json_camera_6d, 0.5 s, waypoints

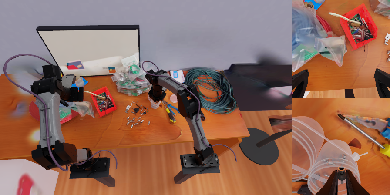R 69 26 1086, 0 59 81, 85 42 -31, 11. L -370 -4 816, -3 14 99, 100 -3 3, 90. Camera 977, 1 -56 -83
{"right": {"position": [0.069, 0.026, 1.086], "rotation": [0.526, -0.686, 0.503, 0.850, 0.422, -0.313], "gripper": 0.011}, "left": {"position": [-0.370, -0.004, 0.816], "rotation": [-0.033, -0.990, 0.136, 0.999, -0.029, 0.031], "gripper": 0.090}}

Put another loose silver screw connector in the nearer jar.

{"right": {"position": [0.065, 0.025, 1.097], "rotation": [0.513, -0.703, 0.493, 0.858, 0.425, -0.287], "gripper": 0.000}, "left": {"position": [-0.369, -0.004, 0.816], "rotation": [-0.033, -0.990, 0.136, 0.999, -0.029, 0.031], "gripper": 0.090}}
